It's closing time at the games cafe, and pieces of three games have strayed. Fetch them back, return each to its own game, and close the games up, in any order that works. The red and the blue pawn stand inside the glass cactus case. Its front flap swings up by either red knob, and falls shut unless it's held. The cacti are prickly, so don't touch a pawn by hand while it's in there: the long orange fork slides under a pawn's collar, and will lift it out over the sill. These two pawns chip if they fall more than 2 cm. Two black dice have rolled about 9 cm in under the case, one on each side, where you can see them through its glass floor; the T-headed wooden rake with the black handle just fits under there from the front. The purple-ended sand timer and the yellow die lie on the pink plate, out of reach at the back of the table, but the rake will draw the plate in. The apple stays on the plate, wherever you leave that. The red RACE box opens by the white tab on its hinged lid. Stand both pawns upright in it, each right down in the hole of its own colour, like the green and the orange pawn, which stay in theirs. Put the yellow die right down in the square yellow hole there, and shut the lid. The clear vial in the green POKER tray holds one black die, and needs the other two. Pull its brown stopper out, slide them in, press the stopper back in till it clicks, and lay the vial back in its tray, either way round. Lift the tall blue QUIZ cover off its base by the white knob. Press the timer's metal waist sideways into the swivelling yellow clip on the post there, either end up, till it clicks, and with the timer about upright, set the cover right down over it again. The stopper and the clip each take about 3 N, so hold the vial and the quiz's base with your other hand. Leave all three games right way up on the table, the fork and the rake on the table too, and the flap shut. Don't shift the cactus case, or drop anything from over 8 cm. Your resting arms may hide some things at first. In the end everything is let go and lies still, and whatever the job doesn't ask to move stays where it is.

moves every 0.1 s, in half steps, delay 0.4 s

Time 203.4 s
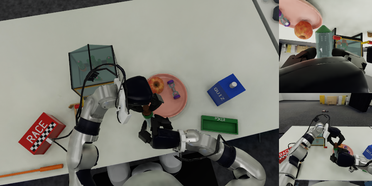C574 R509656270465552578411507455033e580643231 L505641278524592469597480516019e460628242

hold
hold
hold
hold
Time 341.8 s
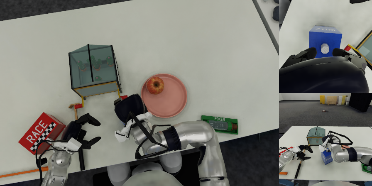C574 R492651275498600504430496571034e543630256 L462662262586551511488499599036e433642194

R562498503498500499505
R532498497500496500505
R527498497499496502505
R528498499
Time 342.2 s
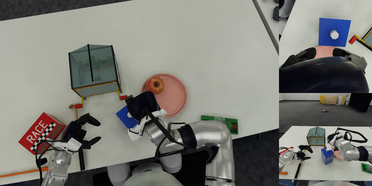C574 R502648276499600503431497572035e552627256 L462662262586551511488499599036e433642194

R532500501
R524500498
R520500500
R518500499
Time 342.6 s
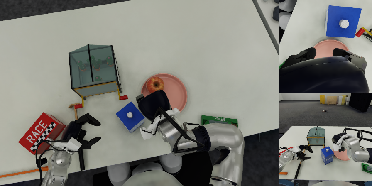C574 R510647276499600503430497572036e561628254 L462662262586551511488499599036e433642194

R517500500
R517502500
R517502500498500499500
R511502498
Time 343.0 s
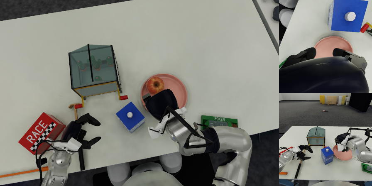C574 R514647277498600503430497571036e566628251 L462662262586551511488499599036e433642194

R507502498e504510495
R504504498e501512496
hold
hold
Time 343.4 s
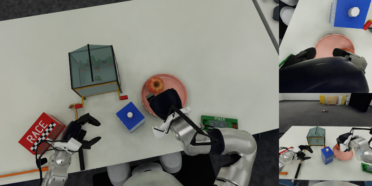C574 R517646277498600503430497571036e568629250 L462662262586551511488499599036e433642194

hold
hold
hold
hold
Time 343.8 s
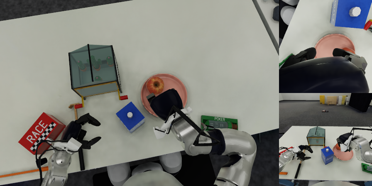C574 R517646277499600503430497571036e569630249 L462662262586551511488499599036e433642194

hold
hold
hold
hold
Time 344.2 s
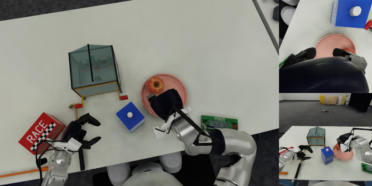C574 R517647277499600503430497571036e569630249 L462662262586551511488499599037e433642194

hold
hold
hold
hold
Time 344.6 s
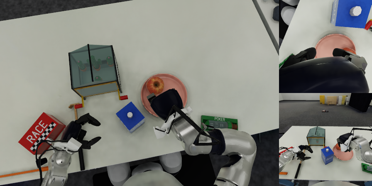C574 R517647277499600502430497571036e569630249 L462662262586551511488499599037e433642194

hold
hold
hold
hold
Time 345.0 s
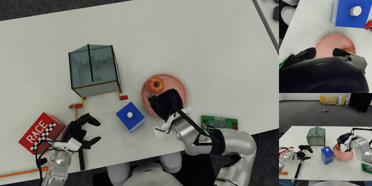C574 R517647277499600502430497571036e569630249 L462662262586551511488499599037e433642194

done
